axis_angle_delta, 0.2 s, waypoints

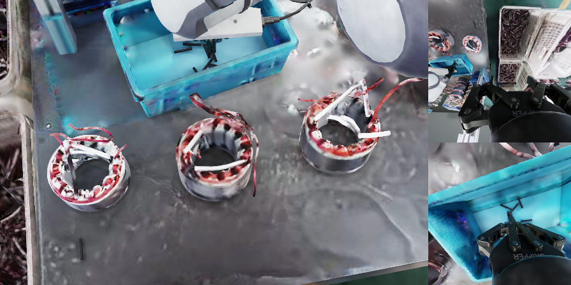R 599 -118 30, 1 0 -100, 18 98 0, 3. L 348 353 394, 47 0 -88, 2 100 1, 88. Camera -1 4 856, 44 -8 -89, -25 -97 -3

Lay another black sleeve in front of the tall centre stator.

right position: -0.1 0.8 6.3; rotation: -0.25 0.96 -0.11 0.4; gripper: 0.0
